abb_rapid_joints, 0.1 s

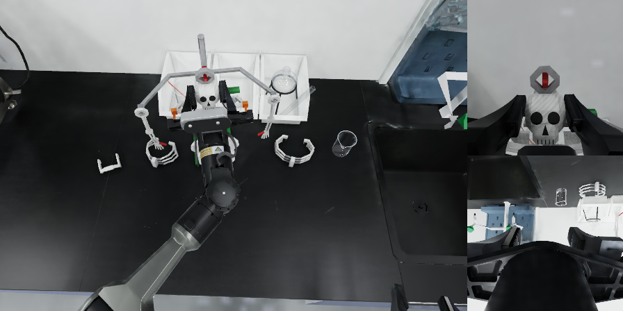R joints -10 34 -41 -2 43 1, 209 -332 267, 85 -16 -50, 16 99 -3, 58. L joints -38 129 -122 -77 -48 79, 567 55 368, 97 16 18, 17 -99 0, 46. Camera 170 -13 839, 47 2 -88, 4 -100 0
T_ROB_R: MoveAbsJ [-9.9,34.4,-40.9,-2.2,42.8,1.2], vmax, fine, tool0;
T_ROB_R: g_MoveTo 58.3;
T_ROB_L: MoveAbsJ [-37.9,128.7,-122.2,-77.4,-47.8,78.5], vmax, fine, tool0;
T_ROB_L: g_MoveTo 45.9;

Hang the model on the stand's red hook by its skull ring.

T_ROB_R: g_MoveTo 60.1;
T_ROB_L: MoveAbsJ [-37.2,128.9,-119.6,-74.8,-47.3,75.3], vmax, fine, tool0;
T_ROB_L: g_MoveTo 0.0;
